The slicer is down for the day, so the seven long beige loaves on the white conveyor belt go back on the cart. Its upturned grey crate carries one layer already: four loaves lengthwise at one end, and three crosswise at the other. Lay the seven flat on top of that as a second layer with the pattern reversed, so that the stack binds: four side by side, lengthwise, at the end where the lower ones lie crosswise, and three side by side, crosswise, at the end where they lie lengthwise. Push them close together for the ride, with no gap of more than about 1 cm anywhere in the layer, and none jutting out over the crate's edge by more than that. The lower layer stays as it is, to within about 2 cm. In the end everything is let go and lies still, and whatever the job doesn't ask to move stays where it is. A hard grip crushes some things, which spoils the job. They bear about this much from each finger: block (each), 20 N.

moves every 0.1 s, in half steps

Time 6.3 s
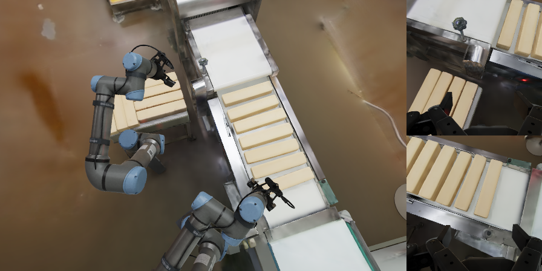C572 R571770270538588527562497422087 L456771415538588530563499423088

R506494483500506500500 L516506504
R511490467500510500500 L531512506500502500500
R519478434500522500500 L565528513500506502500
R524472415500526500500 L586536518500510502500
R529464397500532500500 L618550525498512502500
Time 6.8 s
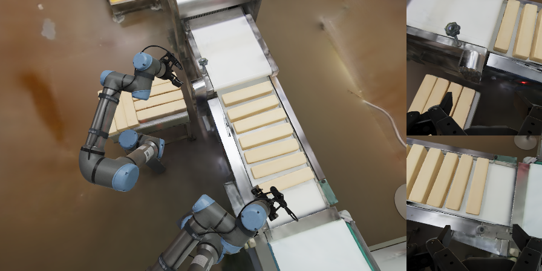C572 R575767258541588522551497414087 L467775418539588529560500420088

R527466395500532500500 L631556528498512502500
R523464394500534500500 L643560530498512502500
R519466394500534500500 L643556530500512502500
R517466393500534500500 L645556530500512502500
R515466393500534500500 L645558530500514502500
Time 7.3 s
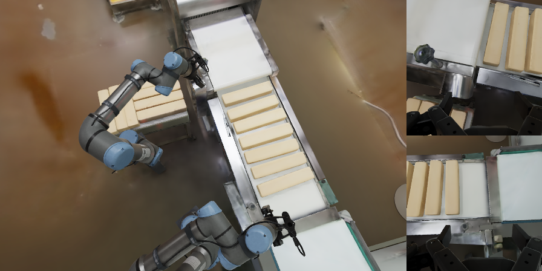C572 R580759234545588511528497404087 L499789425540589524552499415088

R513466393500534500500 L645560532500514502500
R509466392500532500500 L643560532500512502500
R504468396500532500500 L641564530500512502500
R502468397500530500500 L639566530500512502500
R501474421500524500500 L637572529500512502500
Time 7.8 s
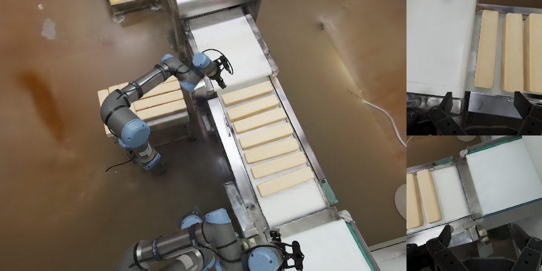C572 R581753213547588500505498400087 L527801431541589520544500410088

R500482439500518500500 L637576531500512502500
R500492474500508500500 L635582529500512502500
R500496488 L631586528500512502500
L625594528500510502500
L619600527500508500500
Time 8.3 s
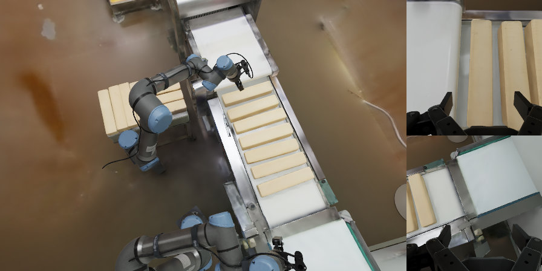C572 R581750205547588496497497400087 L560822438541590516536500407088

L610612525500508500500
L602618522500508500500
L578614519500506502500
L559604514
L533578509
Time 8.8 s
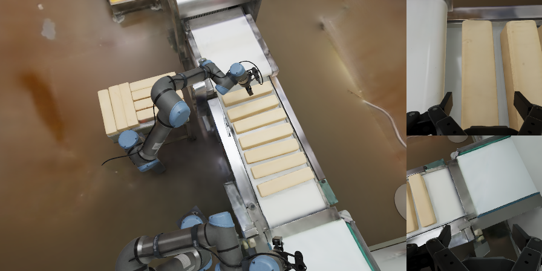C572 R581750206547588497498497400087 L578846443541590514532500405088

L522558505
L510528501
L504512501
hold
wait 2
L502506502508500503500
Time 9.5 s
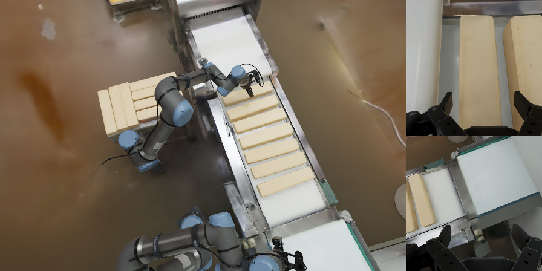C572 R581750206547588497498497400087 L580851443541590514532501405088

L503512505517500506500
L505524507529498510500
L503534506535498513500
L501556504525498510500
L500570502513500506500
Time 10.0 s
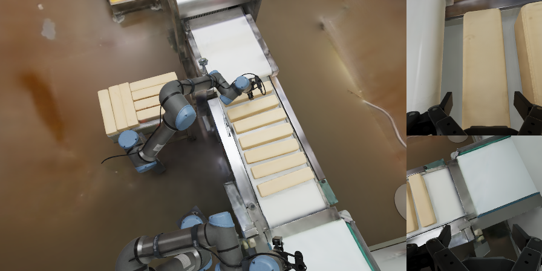C572 R581750206547588497498497400087 L581858445535588532532521408088

L500566498498500500500
L501550494494500497500
L501528490486500496500
L501518492484500496500
L501506490484500496500
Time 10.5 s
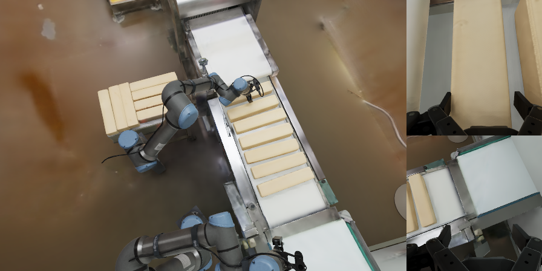C572 R581750206547588497498497400087 L581866443537589526533514407088

L503502490487500494500
L503502490487500494500
L501502490484500496500
L501502490484500496500
L503500490486500496500
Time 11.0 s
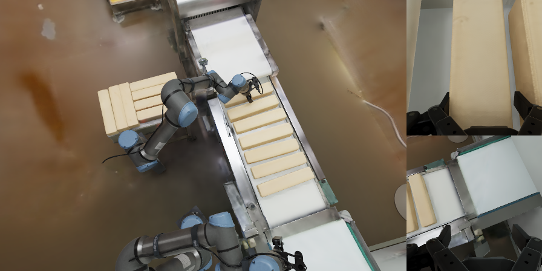C572 R581750206547588497498497400087 L582867441540590516533503406088

L503498494492500497500
L502496498
hold
hold
hold
L500496500500500498492
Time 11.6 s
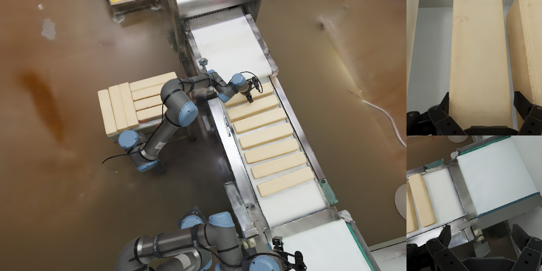C572 R581750206547588497498497400087 L582867441541590514533500406088

L500496500500500498492
L500496500500500500493
hold
hold
hold
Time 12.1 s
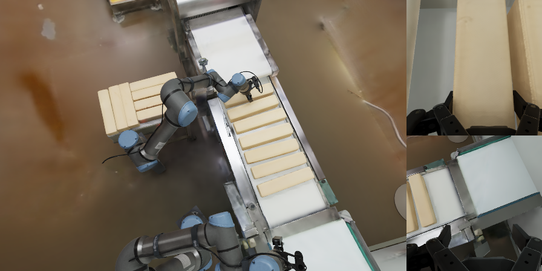C572 R581750206547588497498497400087 L582866441541590514533500406080

L500502500500500500508
L500504500500500500508
L500504500500500500507
L500504500
L498504500
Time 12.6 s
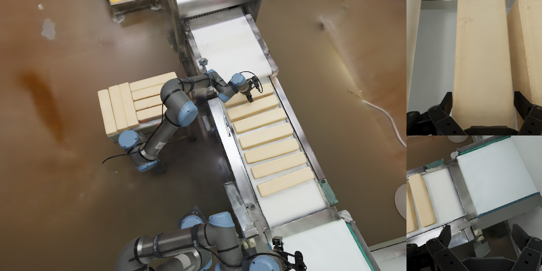C572 R581750206547588497498497400087 L582866441541590515533500406088

L498504500
hold
L500500500500500500492
L500500500500500500492
L500500500500500500492
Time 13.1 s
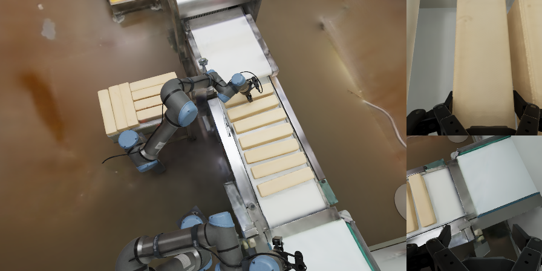C572 R581750206547588497498497400087 L582866441541590514533500406080

hold
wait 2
L500500500500500500508
L500500500500500500508
L500500500500500500508
hold
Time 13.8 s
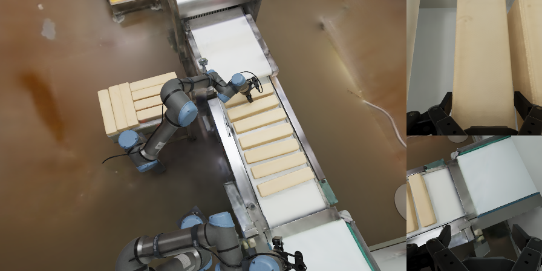C572 R581750206547588497498497400087 L582866441541590514533500406088

hold
hold
L500500500500500500492
L500500500500500500491
L500500500500500500492
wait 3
L500500500500500500509
